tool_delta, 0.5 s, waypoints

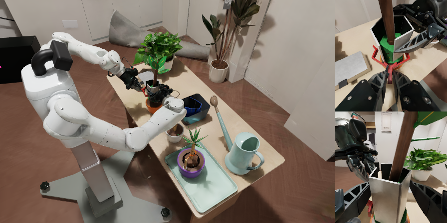R -78 899 1000, -54 14 83, 84 0 54, 71. L -165 915 1010, 60 80 -4, -6 0 -100, 10. Camera 1082, 0 74 67, 100 0 0

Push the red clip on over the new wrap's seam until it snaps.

R500500500500500500487 L510493506500500500490
